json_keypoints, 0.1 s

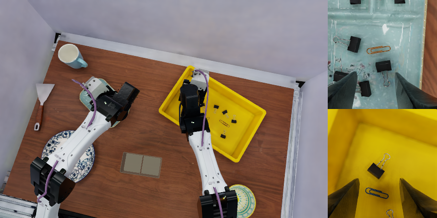R 621 -107 53, 81 -3 -59, -3 -100 0, 44. L 494 219 54, 34 61 -72, 87 -50 -2, 42. Camera 347 -47 882, 20 5 -98, 21 -98 0
{"right": {"points": [523.5, -103.1, 123.7, 621.6, -74.7, 53.1, 619.4, -138.7, 53.4]}, "left": {"points": [453.9, 145.9, 140.4, 520.9, 204.1, 53.9, 467.4, 234.9, 55.1]}}

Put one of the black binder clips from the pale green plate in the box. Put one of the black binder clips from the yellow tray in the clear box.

{"right": {"points": [530.8, -101.5, 114.8, 628.1, -73.5, 42.9, 625.9, -137.3, 43.4]}, "left": {"points": [464.9, 149.6, 133.4, 533.5, 206.3, 47.2, 480.8, 237.6, 47.6]}}
